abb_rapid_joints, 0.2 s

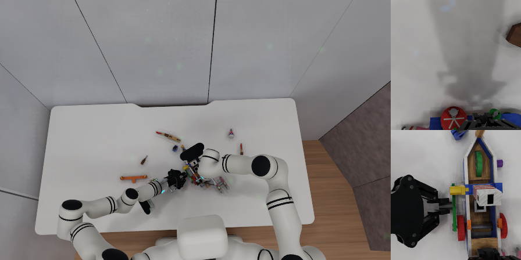R joints 94 100 3 63 105 -50 -139, 306 -26 71, 0 0 -100, 52 -85 0, 14. L joints -36 -85 -14 -83 25 6 -81, 334 66 38, 39 -60 -70, 85 52 3, 13. Camera 68 22 1350, 34 -1 -94, -3 -100 0
T_ROB_R: MoveAbsJ [94.2,100.3,3.1,63.4,105.4,-50.4,-139.1], vmax, fine, tool0;
T_ROB_R: g_MoveTo 13.9;
T_ROB_L: MoveAbsJ [-36.0,-85.4,-14.4,-83.0,24.5,6.5,-80.5], vmax, fine, tool0;
T_ROB_L: g_MoveTo 12.7;

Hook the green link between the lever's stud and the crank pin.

T_ROB_R: g_MoveTo 0.0;
T_ROB_L: MoveAbsJ [-32.5,-88.3,-13.6,-86.5,29.2,16.3,-76.3], vmax, fine, tool0;
T_ROB_L: g_MoveTo 0.0;
